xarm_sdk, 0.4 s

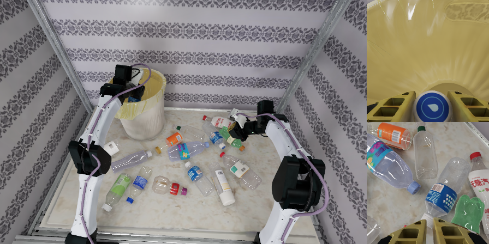R 465 -231 172, 37 62 -69, 87 -49 2, 4. L 639 215 262, 80 -7 -59, -22 -96 -19, 29. Camera -65 -26 848, 65 1 -76, 3 -100 1
right.set_servo_cartesian([465.1, -231.0, 171.7, 178.2, -46.6, 61.8])
right.set_gripper_position(41)
left.set_servo_cartesian([638.9, 215.0, 261.8, -162.1, -51.7, -27.3])
left.set_gripper_position(267)

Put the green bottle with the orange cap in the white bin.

right.set_servo_cartesian([465.2, -233.7, 168.4, 178.2, -46.0, 61.4])
right.set_gripper_position(406)
left.set_servo_cartesian([638.8, 215.9, 259.0, -163.0, -51.3, -26.2])
left.set_gripper_position(40)
